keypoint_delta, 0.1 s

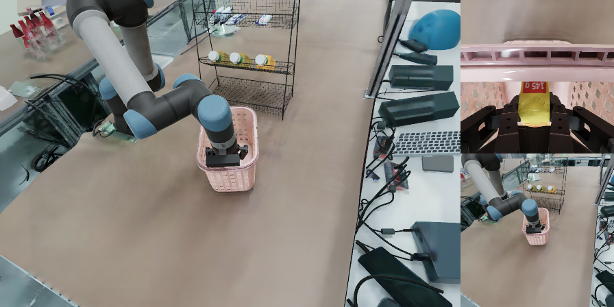R -75 646 543, 2 96 28, -100 1 3, 29. Camera 763, -8 75 66, 99 11 0

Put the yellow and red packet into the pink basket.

R499513505470505484527505482
